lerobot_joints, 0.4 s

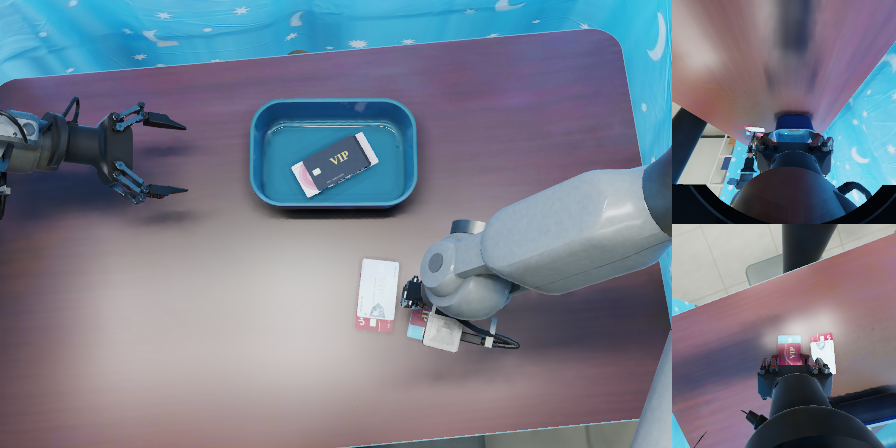R joints 36 63 -121 115 -2 -16 -34, 278 -142 13, -1 0 -100, 29 96 0, 53. L joints 6 -36 47 -65 142 14 -67, 493 193 123, 0 -79 -62, 100 0 0, 88. Camera 152 7 1222, 21 -1 -98, -7 -100 0
{"right_j1.pos": 36.2, "right_j2.pos": 63.3, "right_j3.pos": -121.4, "right_j4.pos": 115.4, "right_j5.pos": -2.3, "right_j6.pos": -15.5, "right_j7.pos": -34.4, "right_grip.pos": 59, "left_j1.pos": 6.4, "left_j2.pos": -36.2, "left_j3.pos": 47.1, "left_j4.pos": -64.6, "left_j5.pos": 141.5, "left_j6.pos": 13.9, "left_j7.pos": -66.6, "left_grip.pos": 99}

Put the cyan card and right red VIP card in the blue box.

{"right_j1.pos": 39.5, "right_j2.pos": 62.3, "right_j3.pos": -121.1, "right_j4.pos": 117.9, "right_j5.pos": -1.3, "right_j6.pos": -14.8, "right_j7.pos": -35.8, "right_grip.pos": 51, "left_j1.pos": 6.4, "left_j2.pos": -36.2, "left_j3.pos": 47.1, "left_j4.pos": -64.6, "left_j5.pos": 141.5, "left_j6.pos": 13.9, "left_j7.pos": -66.6, "left_grip.pos": 100}
